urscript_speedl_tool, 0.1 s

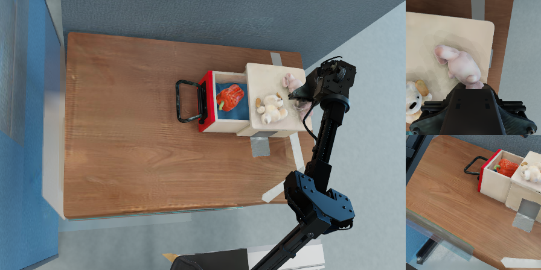R 458 640 277, 17 99 2, 98 -17 13, 22. Camera 766, 31 92 25, 95 -32 0

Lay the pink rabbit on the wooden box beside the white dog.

speedl(in_tool([0.000, 0.000, 0.000, 0.00, 0.00, 0.00]), a=5)
rq_move(255)
